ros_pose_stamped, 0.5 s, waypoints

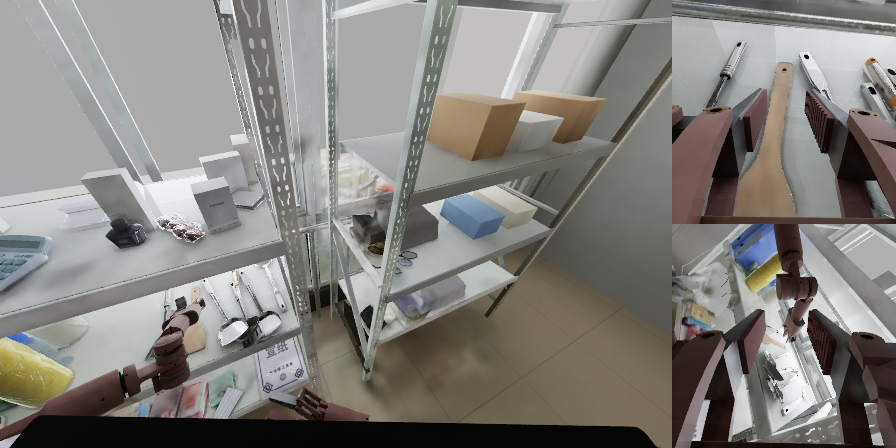R 199 125 225, 27 96 -3, 53 -12 84, 37. L 525 528 81, 68 43 -59, 53 -85 1, 33. Base. Camera 58 -1 811, 79 1 -61, 1 -100 0
right_pose: {position: {x: 0.1990, y: 0.1252, z: 0.2246}, orientation: {x: -0.293, y: -0.655, z: -0.688, w: 0.103}}
right_gripper: {position: 0.0366}
left_pose: {position: {x: 0.5251, y: 0.5279, z: 0.0815}, orientation: {x: -0.856, y: -0.249, z: -0.435, w: 0.123}}
left_gripper: {position: 0.0332}
base: {forward: 0.0000, left: 0.0000, turn_left: 0.000}

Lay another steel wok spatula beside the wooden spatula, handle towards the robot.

right_pose: {position: {x: 0.1992, y: 0.1251, z: 0.2247}, orientation: {x: -0.293, y: -0.656, z: -0.688, w: 0.103}}
right_gripper: {position: 0.0383}
left_pose: {position: {x: 0.5437, y: 0.4801, z: 0.0757}, orientation: {x: -0.844, y: -0.329, z: -0.396, w: 0.151}}
left_gripper: {position: 0.0320}
